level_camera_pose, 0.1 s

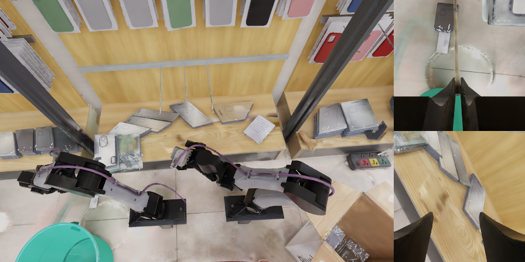R -66 860 389, -70 29 65, 41 -58 70, 59. L -541 996 286, -4 88 46, 98 -6 20, 5. Camera 1282, -2 88 48, 100 2 0
R483715347430529565541442570059 L365749321496588546598494520005

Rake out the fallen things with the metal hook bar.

L363738319490590541598501521000
